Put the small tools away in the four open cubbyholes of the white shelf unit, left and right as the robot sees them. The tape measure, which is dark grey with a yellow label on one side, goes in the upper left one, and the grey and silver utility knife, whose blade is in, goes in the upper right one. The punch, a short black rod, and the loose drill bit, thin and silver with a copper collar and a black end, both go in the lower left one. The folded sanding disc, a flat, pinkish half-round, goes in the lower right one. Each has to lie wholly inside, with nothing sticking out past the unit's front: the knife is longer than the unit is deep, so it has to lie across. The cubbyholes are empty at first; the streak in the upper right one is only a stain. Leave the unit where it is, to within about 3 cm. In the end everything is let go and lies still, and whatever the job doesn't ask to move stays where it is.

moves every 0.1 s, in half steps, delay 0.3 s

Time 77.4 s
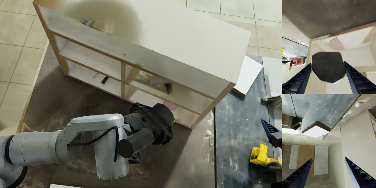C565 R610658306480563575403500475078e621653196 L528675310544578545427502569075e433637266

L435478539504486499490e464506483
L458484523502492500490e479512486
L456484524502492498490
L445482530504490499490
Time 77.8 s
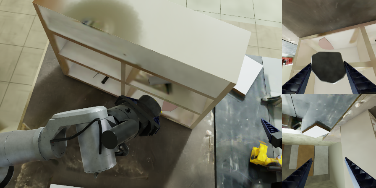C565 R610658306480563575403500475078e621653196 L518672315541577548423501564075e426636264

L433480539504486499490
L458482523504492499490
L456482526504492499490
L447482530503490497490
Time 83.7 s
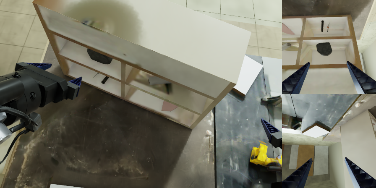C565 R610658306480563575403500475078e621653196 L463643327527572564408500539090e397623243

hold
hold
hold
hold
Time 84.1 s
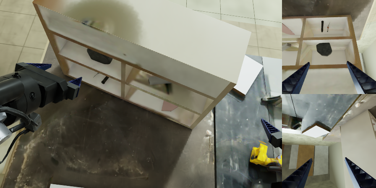C565 R610658306480563575403500475078e621653196 L463643327527572564408500539090e397623243

hold
hold
hold
hold
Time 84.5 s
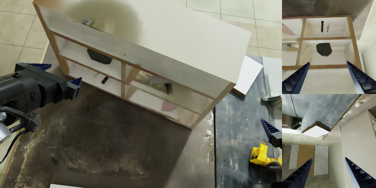C565 R610658306480563575403500475078e621653196 L463643327527572564408500539090e397623243

hold
hold
hold
hold
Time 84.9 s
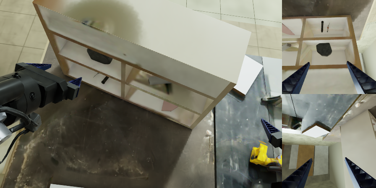C565 R610658306480563575403500475078e621653196 L463643327527572564408500539090e397623243

done
